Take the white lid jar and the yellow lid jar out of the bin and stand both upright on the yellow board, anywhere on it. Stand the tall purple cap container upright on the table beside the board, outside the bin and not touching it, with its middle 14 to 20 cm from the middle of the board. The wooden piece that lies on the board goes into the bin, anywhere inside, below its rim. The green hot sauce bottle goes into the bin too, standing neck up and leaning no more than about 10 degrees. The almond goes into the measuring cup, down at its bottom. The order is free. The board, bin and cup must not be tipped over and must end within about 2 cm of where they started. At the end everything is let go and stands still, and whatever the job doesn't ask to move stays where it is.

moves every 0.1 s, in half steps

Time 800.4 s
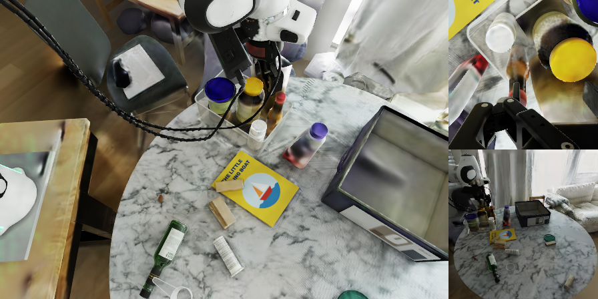C563 R528618357515599506469499595071e411518310

R460512520497488502500
R464512518497488502500
R467510515497490502500
R469508512497490502500
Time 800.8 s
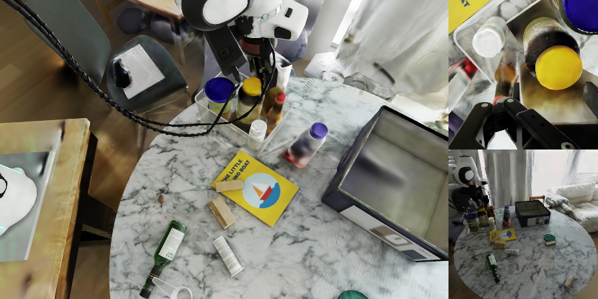C563 R525620360514599506466499594071e411518311

R475506505497492502500
R476508504498492501500
R475508505497492502500
R474510508497490502500
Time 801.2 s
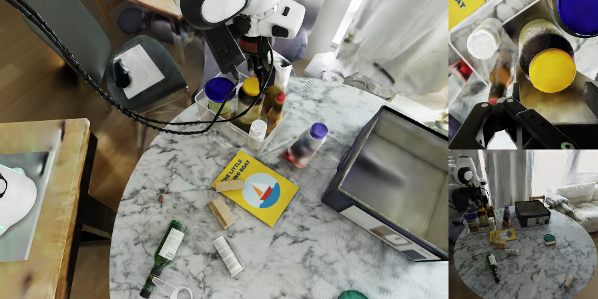C563 R524621362513599506465499594071e410518312

R474510508497492502500
R478508503498492501500
R480508499498494501500
R483506497497494499500
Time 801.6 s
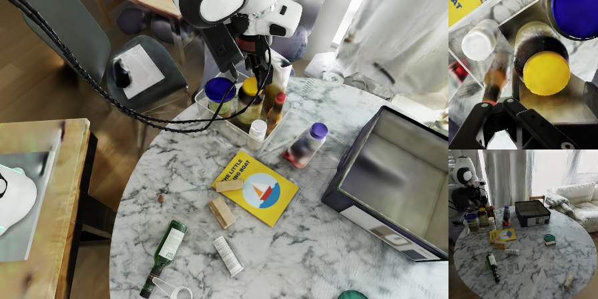C563 R523621363513599506464499593071e410518312

R485504496497494499500
R485504496497494499500
R485504496
R485502496
R488498496
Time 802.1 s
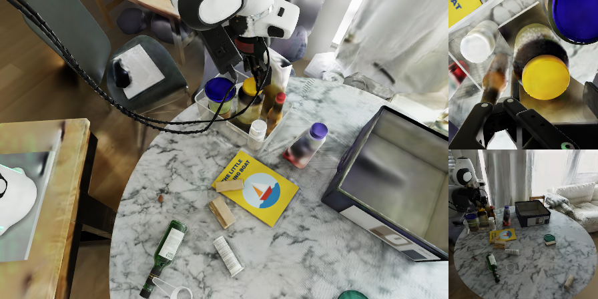C563 R522622363513599506462500593071e410518312

R491494494
R494494495
R497494495
R499498496
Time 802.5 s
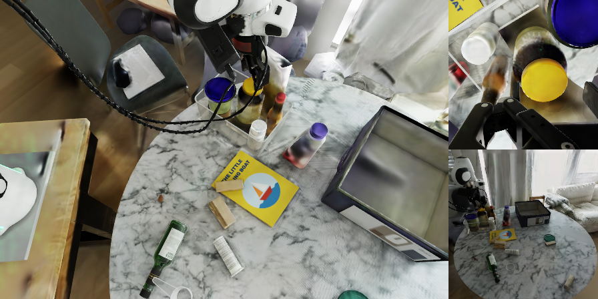C563 R520621363513599505461500592071e409517312

hold
R503502498
R503502501
R502502503
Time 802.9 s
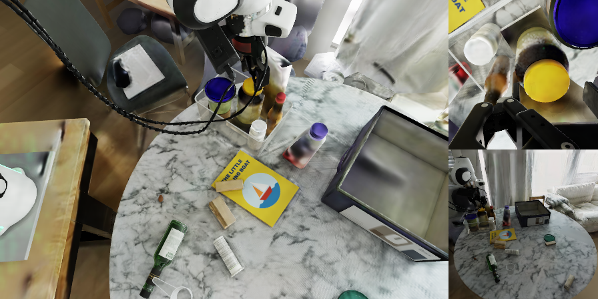C563 R520621362513599505462500592071e409516312

R502502503
R502502503
R504502502
R504502502
R504502502
R504510499
R507518495
R511532498
R513546501
R512546504
